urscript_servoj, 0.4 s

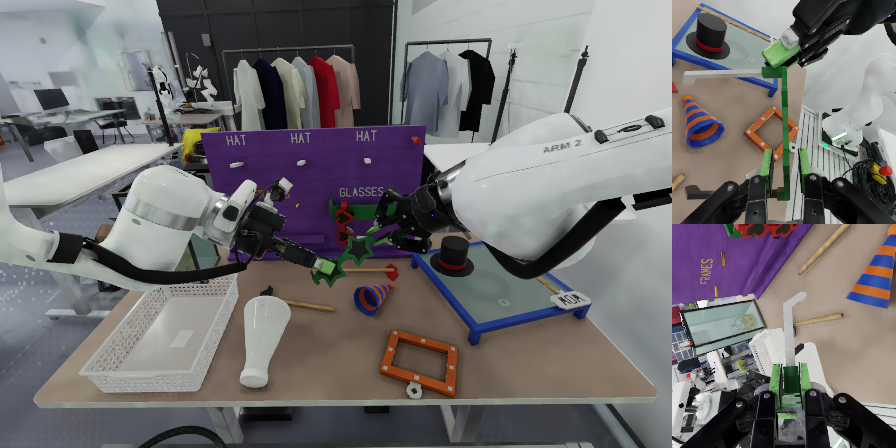R joints 61 -30 -22 -153 30 173 42, 427 -83 254, 45 63 -64, -33 -55 -77, 15. L joints -38 -15 9 -141 -77 127 84, 378 18 220, -7 -88 -46, -85 -19 49, 24. Camera -74 -17 558, 88 2 -48, 1 -100 -4
servoj([1.0677, -0.5255, -0.3808, -2.6762, 0.5221, 3.0184, 0.7403]) # right
rq_move(207) # right
servoj([-0.6701, -0.2573, 0.1645, -2.4571, -1.3427, 2.2104, 1.4726]) # left
rq_move(180) # left

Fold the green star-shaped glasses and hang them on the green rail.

servoj([1.0670, -0.5247, -0.3818, -2.6755, 0.5221, 3.0193, 0.7395]) # right
rq_move(255) # right
servoj([-0.6548, -0.2720, 0.1761, -2.4616, -1.3138, 2.1873, 1.4580]) # left
rq_move(178) # left
